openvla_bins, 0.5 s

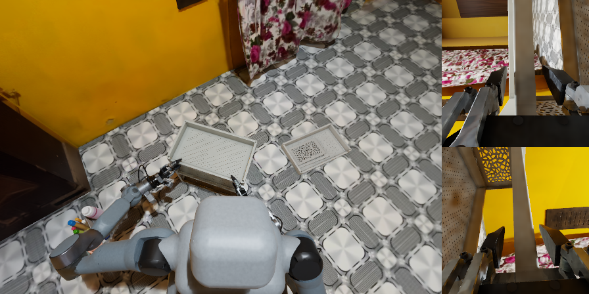R 57 159 1099, -52 -77 37, -2 -43 -90, 47. L -210 77 1144, 78 -57 26, 1 42 91, 46. Camera 1444, -2 -43 -90

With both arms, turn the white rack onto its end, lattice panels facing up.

124 122 131 128 128 128 115 133 124 130 128 128 128 114
